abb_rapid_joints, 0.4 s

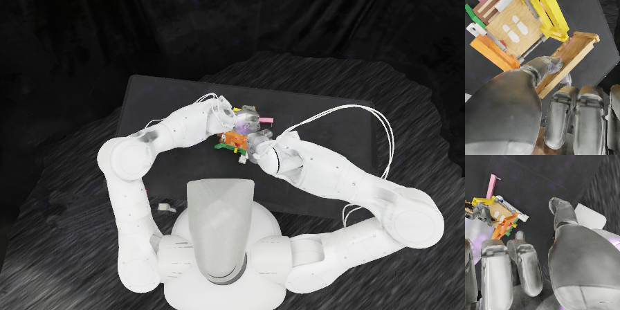R joints 150 -50 -32 128 -115 37 32, 336 -141 387, 38 -47 -80, -45 -84 29, 64, tips -54 -60 201, -52 -136 202, -24 -78 98, -3 -82 92, 18 -87 80. L joints 123 -10 -47 85 -121 -27 15, 493 -83 268, 58 -22 -78, -17 -97 15, 1, tips -38 88 189, -40 96 190, -25 75 101, -5 78 96, 15 80 86. Camera 42 -27 1288, 30 1 -96, 2 -100 -1
T_ROB_R: MoveAbsJ [150.1,-50.5,-32.3,128.1,-114.6,37.0,31.8], vmax, fine, tool0;
T_ROB_R: g_MoveTo 63.8;
T_ROB_R: Set_thumb [-54.1,-60.1,201.4];
T_ROB_R: Set_index [-51.7,-136.1,201.9];
T_ROB_R: Set_middle [-23.6,-78.0,98.2];
T_ROB_R: Set_ring [-2.6,-81.6,91.9];
T_ROB_R: Set_little [17.5,-86.7,80.2];
T_ROB_L: MoveAbsJ [122.9,-10.0,-46.6,84.7,-120.7,-26.6,15.4], vmax, fine, tool0;
T_ROB_L: g_MoveTo 1.0;
T_ROB_L: Set_thumb [-37.9,87.9,189.4];
T_ROB_L: Set_index [-39.8,95.5,189.9];
T_ROB_L: Set_middle [-25.4,74.9,100.6];
T_ROB_L: Set_ring [-5.2,77.6,96.0];
T_ROB_L: Set_little [15.2,80.4,85.8];

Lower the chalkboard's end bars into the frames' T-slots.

T_ROB_R: g_MoveTo 66.4;
T_ROB_R: Set_thumb [-53.7,-61.0,201.3];
T_ROB_R: Set_index [-51.6,-135.9,201.9];
T_ROB_R: Set_ring [-2.7,-81.7,91.8];
T_ROB_L: MoveAbsJ [122.5,-9.5,-47.2,84.4,-122.5,-27.6,15.1], vmax, fine, tool0;
T_ROB_L: g_MoveTo 0.0;
T_ROB_L: Set_thumb [-38.2,87.3,189.8];
T_ROB_L: Set_little [15.2,80.5,85.7];
